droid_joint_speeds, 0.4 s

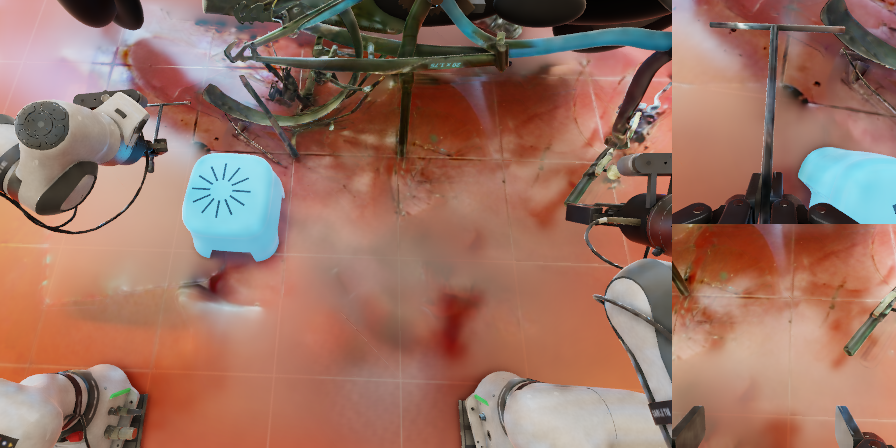R joints -2 -64 -9 -164 -6 127 -7, 348 -530 383, 47 0 -88, 1 -100 0, 89. L joints -18 -10 2 -144 22 155 -41, 525 343 249, 40 5 -91, 12 -99 0, 11. Camera 85 -87 1034, 33 1 -94, 2 -100 -1

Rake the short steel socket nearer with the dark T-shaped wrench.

[0.00, 0.00, 0.00, 0.00, 0.00, 0.00, 0.00, 0.01, -0.19, 0.10, -0.35, 0.25, 0.05, -0.19, -0.34, 0.99]
